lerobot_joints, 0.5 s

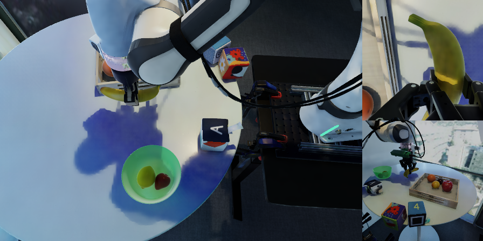R joints 5 22 -1 -112 2 135 -5, 622 45 90, 2 1 -100, -14 99 1, 35. Camera 465 406 676, 2 -45 -89, -100 -7 1
{"j1.pos": 5.1, "j2.pos": 22.0, "j3.pos": -1.3, "j4.pos": -111.8, "j5.pos": 1.8, "j6.pos": 135.0, "j7.pos": -4.7, "grip.pos": 40}

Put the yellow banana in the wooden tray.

{"j1.pos": -1.5, "j2.pos": 19.9, "j3.pos": -0.6, "j4.pos": -114.5, "j5.pos": 0.9, "j6.pos": 134.8, "j7.pos": -27.0, "grip.pos": 14}
